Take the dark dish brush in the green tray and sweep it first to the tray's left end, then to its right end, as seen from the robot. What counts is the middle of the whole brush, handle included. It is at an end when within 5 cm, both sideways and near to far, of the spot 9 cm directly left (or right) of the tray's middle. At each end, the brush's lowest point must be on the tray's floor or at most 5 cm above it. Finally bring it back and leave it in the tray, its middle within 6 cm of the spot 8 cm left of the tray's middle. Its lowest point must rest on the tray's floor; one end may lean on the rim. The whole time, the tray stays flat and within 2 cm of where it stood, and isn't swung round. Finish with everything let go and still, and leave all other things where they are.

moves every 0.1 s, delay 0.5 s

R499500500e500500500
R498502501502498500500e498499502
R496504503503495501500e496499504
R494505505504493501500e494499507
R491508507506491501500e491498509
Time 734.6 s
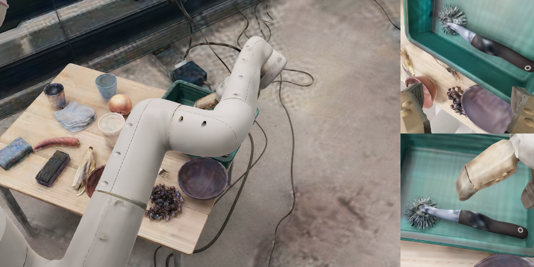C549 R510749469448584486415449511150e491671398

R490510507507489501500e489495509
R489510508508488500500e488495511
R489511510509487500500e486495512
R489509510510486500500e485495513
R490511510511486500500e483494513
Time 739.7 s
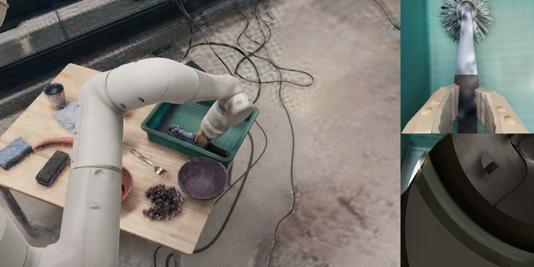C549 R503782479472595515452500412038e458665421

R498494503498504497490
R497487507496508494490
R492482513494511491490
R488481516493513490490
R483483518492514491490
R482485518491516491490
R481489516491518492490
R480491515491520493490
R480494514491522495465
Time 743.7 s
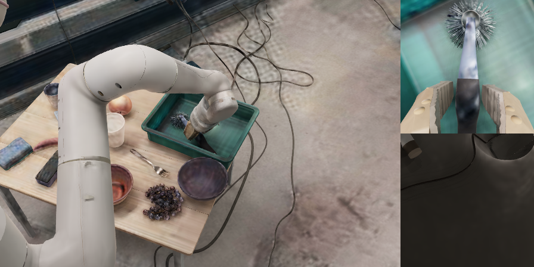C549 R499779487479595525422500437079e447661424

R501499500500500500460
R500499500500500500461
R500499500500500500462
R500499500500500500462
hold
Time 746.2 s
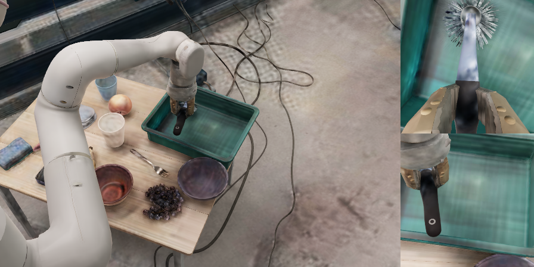C549 R489768495497600491401498512039e417683437

R498502499
hold
hold
hold
hold
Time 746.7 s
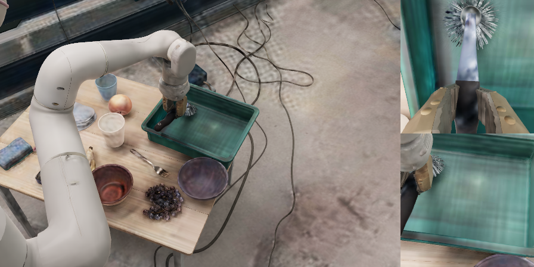C549 R483769496494599491409498541039e412686438

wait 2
R508501497
R516501494499499499490
R534501486
R546500481
R556500475
R559500474
R558499474
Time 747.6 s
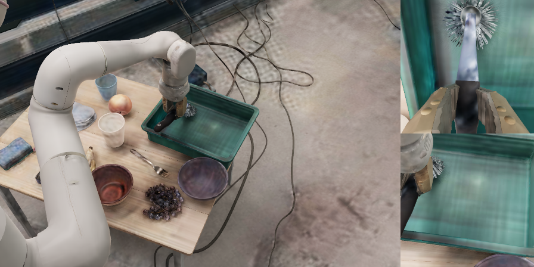C549 R483770495494599491409498541039e411686438

R555499475
R541500480
R529501485
R514501493
R506500497
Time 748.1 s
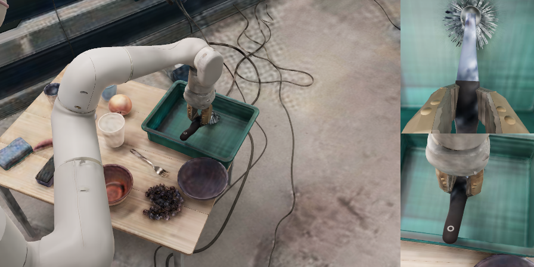C549 R504770487495599490408499540039e427686436

hold
hold
hold
R493500501500501500490
R485501503
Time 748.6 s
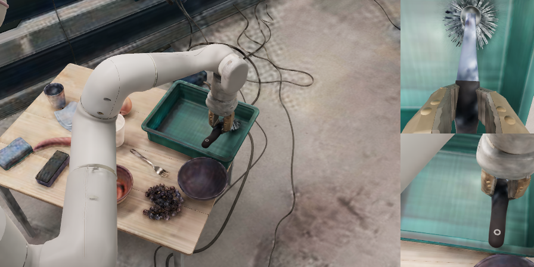C549 R521770479495599491409499541039e441687433

R467500514
R453499522
R444499527
R442499528
R445499527
R448500525
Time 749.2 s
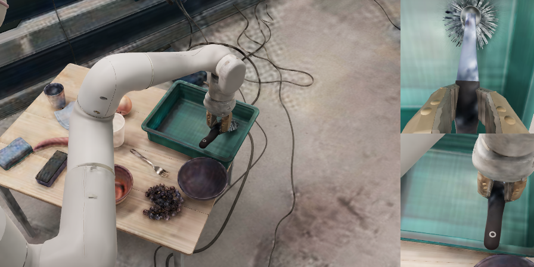C549 R518770479495599490409499542039e437687434

R462503518502499499490
R473505512503499499490
R485507505502500499490
R492506503502500499490
R497504501
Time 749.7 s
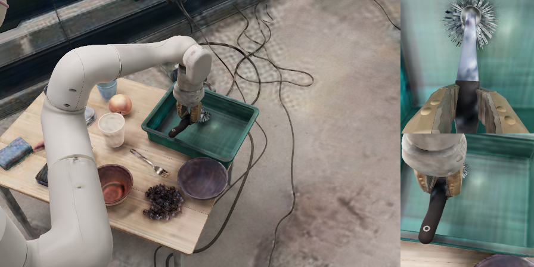C549 R493770491494599490409499542039e419686437

R498502500
R499501501
R500500500
R500500500500500500532
R500500501500500500532
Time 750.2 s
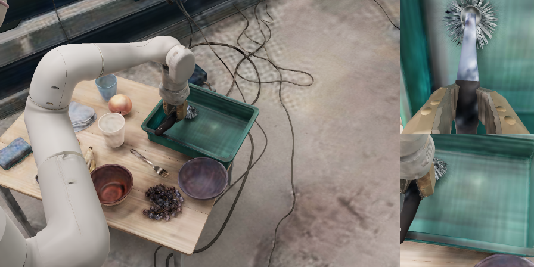C549 R483773495496600494409499542039e409686438

R500500500501500500526
R500500500500500500507
hold
hold
hold
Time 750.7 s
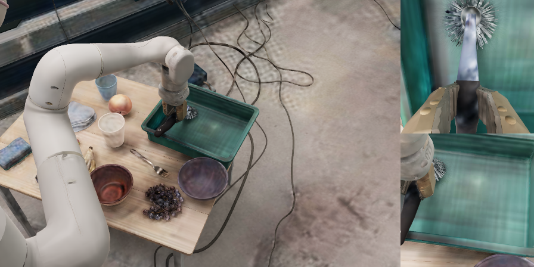C549 R483773495496600494409499542053e409686438

R500487500
R500475500
R498459498
R497449494
R493448489
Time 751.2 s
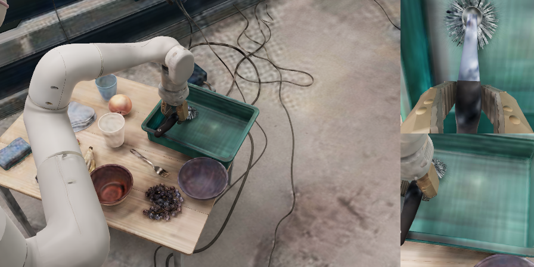C549 R483773495496600494409499542069e408685438

R489453485
R491473492
R494491500
R498500500
hold
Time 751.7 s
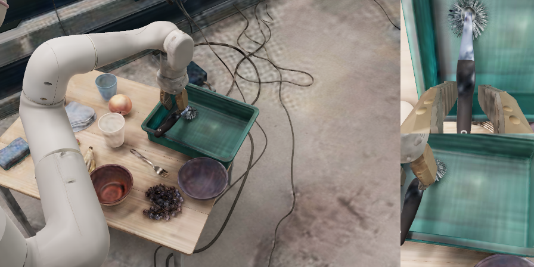C549 R483756492496600494409499542069e407679436

hold
hold
hold
hold
hold
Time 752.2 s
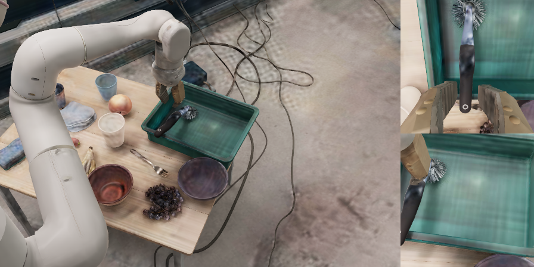C549 R481747489496600494409499542069e404672434

hold
hold
hold
hold
hold
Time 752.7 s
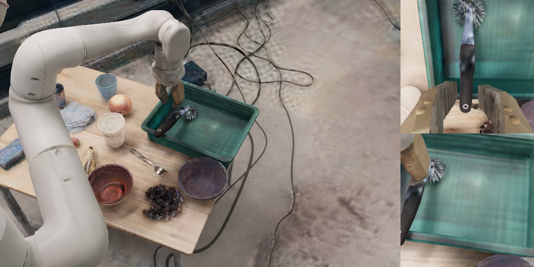C549 R480747489496600494409499542069e404672433

hold
hold
hold
hold
hold
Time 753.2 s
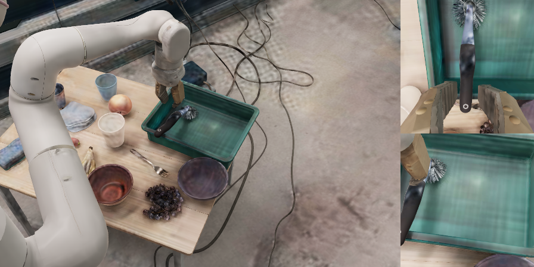C549 R480747489496600494409499542069e404672433

done
